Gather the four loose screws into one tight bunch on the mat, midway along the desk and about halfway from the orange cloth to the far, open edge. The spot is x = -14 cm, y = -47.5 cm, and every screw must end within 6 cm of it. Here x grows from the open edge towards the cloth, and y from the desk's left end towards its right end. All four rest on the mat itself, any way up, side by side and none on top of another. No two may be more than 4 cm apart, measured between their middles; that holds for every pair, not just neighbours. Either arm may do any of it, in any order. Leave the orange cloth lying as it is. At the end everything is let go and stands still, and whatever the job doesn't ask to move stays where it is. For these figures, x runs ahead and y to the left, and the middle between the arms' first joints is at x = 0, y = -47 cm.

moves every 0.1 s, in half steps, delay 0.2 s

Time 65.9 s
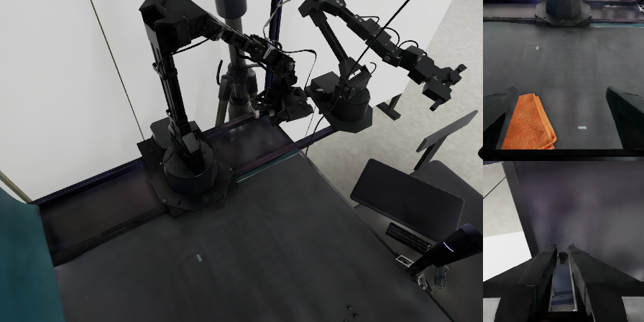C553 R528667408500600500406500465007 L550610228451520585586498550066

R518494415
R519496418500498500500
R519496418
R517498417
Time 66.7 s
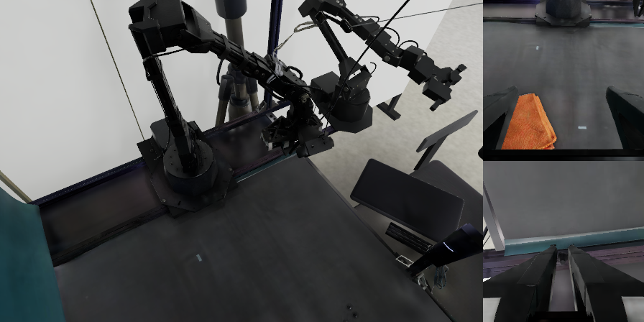C553 R534666379499600500408500461007 L550610228451520585586498550066

R519498418
R522496417501498498500
R525498417
R525496417
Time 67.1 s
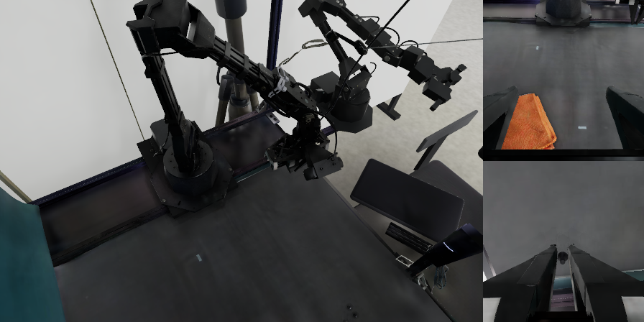C553 R536666365499600501408500460007 L550610228451520585586498550066

R525496417499500497500
R526496415499498497500
R526496415
R527496413
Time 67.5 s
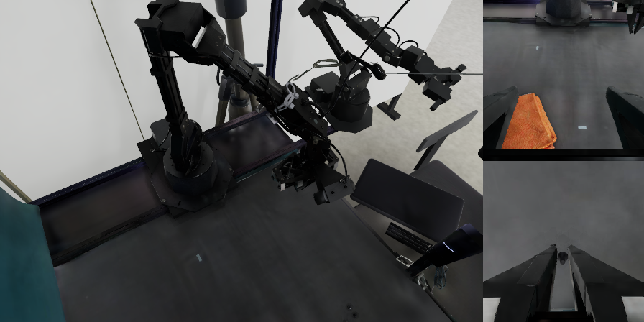C553 R539666351499600501409500458007 L550610228451520585586498550066

R525496412499498497500
R525496412
R524496414
R525496412499498497500
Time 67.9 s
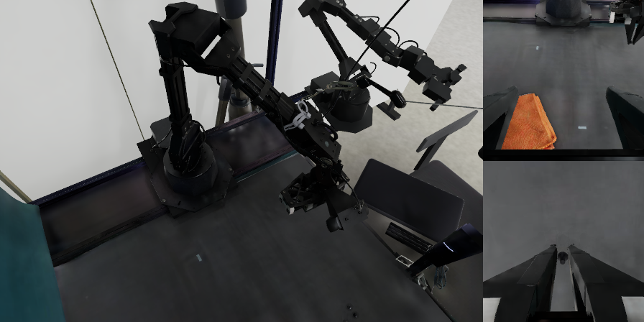C553 R542666337499600501410500457007 L550610228451520585586498550066

R523494411
R523494411
R523494411499498497500
R524494410
